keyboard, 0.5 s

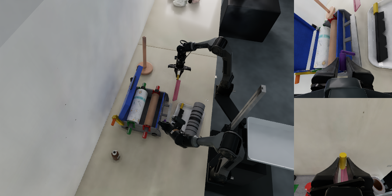R 232 1166 946, -2 96 -28, 97 -5 -24, 15. L 107 1110 527, -34 60 72, 75 64 -19, 16. Camera 1234, 0 84 54, 100 0 0

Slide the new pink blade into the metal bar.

R> a5 r3 s10 x15 L> x7
